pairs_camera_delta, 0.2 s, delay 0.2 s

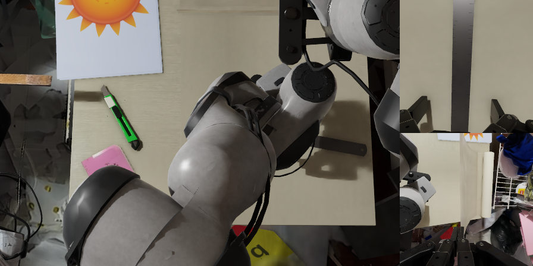R 188 -172 936, 1 -20 98, 0 -98 -20, 3. L 174 5 1335, 0 23 97, 19 -96 23, 88. Camera 1309, 0 -23 -97

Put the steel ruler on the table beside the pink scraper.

R: position x=-3 y=-1 z=+0 rotation rx=+0.3 ry=-0.7 rz=+0.1 grip=-3 | L: position x=-3 y=+0 z=-2 rotation rx=+0.2 ry=-0.1 rz=+0.3 grip=+1
